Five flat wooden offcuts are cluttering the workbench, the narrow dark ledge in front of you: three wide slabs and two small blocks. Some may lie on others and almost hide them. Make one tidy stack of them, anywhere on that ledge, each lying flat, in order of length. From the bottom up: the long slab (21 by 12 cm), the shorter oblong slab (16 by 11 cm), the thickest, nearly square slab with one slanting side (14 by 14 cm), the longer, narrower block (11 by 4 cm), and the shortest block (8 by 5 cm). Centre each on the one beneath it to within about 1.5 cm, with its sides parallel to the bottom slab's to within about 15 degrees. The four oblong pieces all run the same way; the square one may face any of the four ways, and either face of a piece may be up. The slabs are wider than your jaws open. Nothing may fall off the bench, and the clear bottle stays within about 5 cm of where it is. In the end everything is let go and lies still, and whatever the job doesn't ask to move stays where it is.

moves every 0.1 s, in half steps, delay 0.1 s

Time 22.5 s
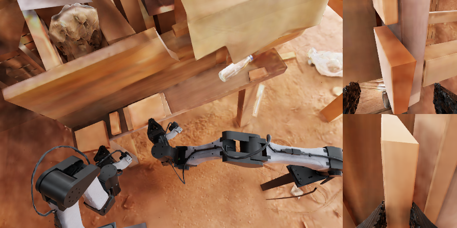C564 R450712340460510591511599494024 L398718310459534585509594467072

R493508496483502501490
R494508498488502504490
R494512501492502505490
R497518501495500504490
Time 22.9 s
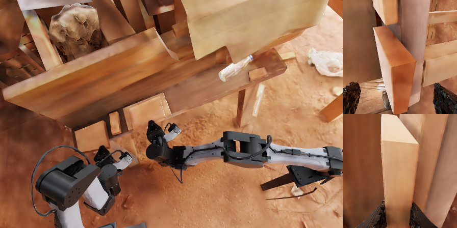C564 R450713339461515591512599488024 L398718310459534585509594467072

R501528498
R503526499
R503516499
R501512498497500501507
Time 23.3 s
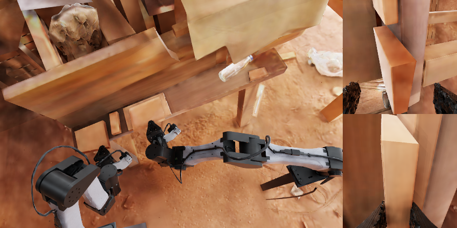C564 R449714339461516591511599488024 L398718310459534585509594467072

R500512500
R501510498497500501517
R501508498497500501516
R500510493497498501520
